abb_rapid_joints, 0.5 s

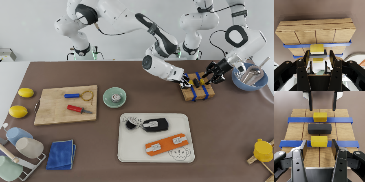R joints 39 37 18 -92 64 154 -99, 404 295 74, -11 78 -61, 99 14 -1, 52. L joints -4 -18 13 -151 -36 125 -59, 398 393 87, 7 -55 -83, 99 10 2, 51. Camera 1044 -44 891, -58 3 -81, 3 100 1
T_ROB_R: MoveAbsJ [39.2,37.2,18.4,-92.3,64.4,153.9,-99.3], vmax, fine, tool0;
T_ROB_R: g_MoveTo 51.7;
T_ROB_L: MoveAbsJ [-3.7,-18.3,13.4,-151.5,-36.3,124.6,-58.9], vmax, fine, tool0;
T_ROB_L: g_MoveTo 51.1;

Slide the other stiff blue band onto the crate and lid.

T_ROB_R: MoveAbsJ [34.1,24.4,17.9,-102.7,64.3,148.2,-97.8], vmax, fine, tool0;
T_ROB_R: g_MoveTo 51.2;
T_ROB_L: MoveAbsJ [0.5,-23.6,17.6,-145.3,-27.9,112.1,-62.7], vmax, fine, tool0;
T_ROB_L: g_MoveTo 50.6;
